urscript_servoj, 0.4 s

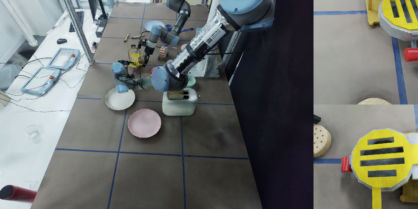R joints 26 -42 75 -62 93 74, 508 45 53, 33 25 -91, 4 -97 -24, 35. L joints -49 -140 -34 -168 -137 14, 642 179 17, -1 -52 -85, -100 2 0, 78. Camera 371 1121 1008, 1 -57 -82, -100 -4 1
servoj([0.4576, -0.7263, 1.3023, -1.0832, 1.6266, 1.2852]) # right
rq_move(156) # right
servoj([-0.8582, -2.4482, -0.5854, -2.9294, -2.3868, 0.2489]) # left
rq_move(30) # left

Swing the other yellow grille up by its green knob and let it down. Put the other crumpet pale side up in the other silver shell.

servoj([0.4593, -0.7293, 1.3069, -1.0826, 1.6307, 1.2766]) # right
rq_move(255) # right
rq_move(146) # left
